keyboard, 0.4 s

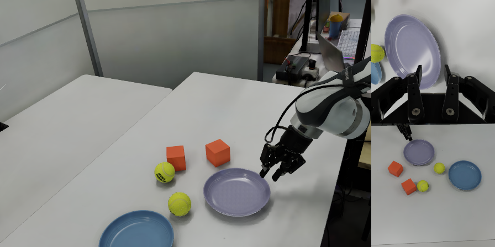R 185 696 750, -52 85 -9, 84 53 13, 44. Camera 760, -5 55 84, 100 9 0

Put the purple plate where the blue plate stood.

> a7 f28
